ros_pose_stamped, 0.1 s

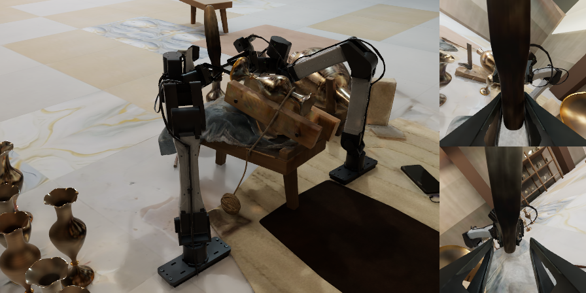R 356 -74 369, 29 95 15, 79 -14 -59, 59. L 350 -25 357, -4 -100 4, -84 6 54, 33. Camera -745 899 851, 67 -57 -47, -65 -76 0
right_pose: {position: {x: 0.3561, y: -0.0737, z: 0.3692}, orientation: {x: -0.618, y: -0.203, z: -0.436, w: 0.622}}
right_gripper: {position: 0.0593}
left_pose: {position: {x: 0.3502, y: -0.0246, z: 0.3572}, orientation: {x: 0.601, y: -0.345, z: 0.330, w: 0.641}}
left_gripper: {position: 0.0330}

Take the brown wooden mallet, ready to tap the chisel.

right_pose: {position: {x: 0.3639, y: -0.0563, z: 0.3819}, orientation: {x: -0.611, y: -0.197, z: -0.447, w: 0.623}}
right_gripper: {position: 0.0604}
left_pose: {position: {x: 0.3501, y: -0.0245, z: 0.3574}, orientation: {x: 0.601, y: -0.345, z: 0.331, w: 0.641}}
left_gripper: {position: 0.0000}
